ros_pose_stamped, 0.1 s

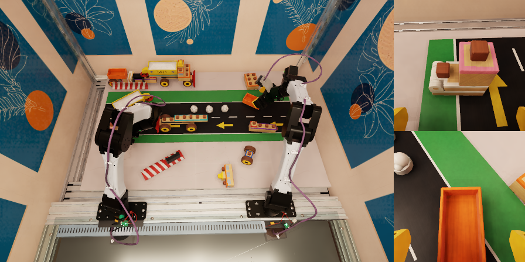R 528 -318 80, 37 59 -72, 84 -54 -2, 87. L 360 347 45, 7 85 -53, 100 -6 4, 92. Camera -166 -1 943, 50 -1 -87, -1 -100 0
right_pose: {position: {x: 0.5283, y: -0.3179, z: 0.0798}, orientation: {x: -0.815, y: -0.441, z: -0.326, w: 0.188}}
right_gripper: {position: 0.0866}
left_pose: {position: {x: 0.3604, y: 0.3466, z: 0.0450}, orientation: {x: -0.631, y: -0.605, z: -0.365, w: 0.320}}
left_gripper: {position: 0.0917}

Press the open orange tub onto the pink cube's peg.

right_pose: {position: {x: 0.5283, y: -0.3179, z: 0.0801}, orientation: {x: -0.815, y: -0.441, z: -0.326, w: 0.188}}
right_gripper: {position: 0.0857}
left_pose: {position: {x: 0.3556, y: 0.3485, z: 0.0440}, orientation: {x: -0.635, y: -0.598, z: -0.358, w: 0.333}}
left_gripper: {position: 0.0927}
